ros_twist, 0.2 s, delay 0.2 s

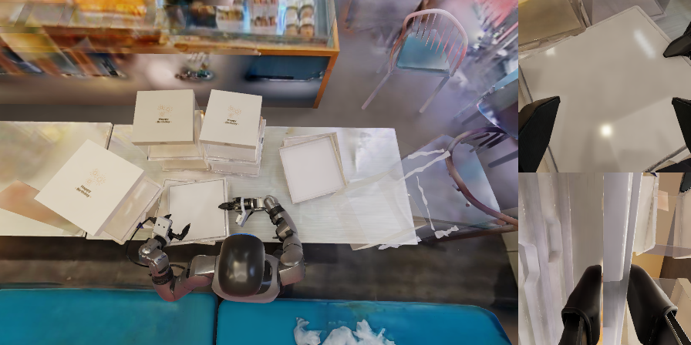R 242 129 98, -10 98 -15, -1 15 99, 16. L 164 271 201, 75 -34 -57, -39 -92 4, 82. Camera 16 -30 1150, 35 0 -94, 2 -100 1

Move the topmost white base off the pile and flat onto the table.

right_twist: {linear: {x: -0.001, y: -0.001, z: 0.010}, angular: {x: 0.03, y: -0.02, z: -0.02}}
right_gripper: {position: 0.000}
left_twist: {linear: {x: 0.000, y: 0.000, z: 0.000}, angular: {x: 0.00, y: 0.00, z: 0.00}}
left_gripper: {position: 0.082}
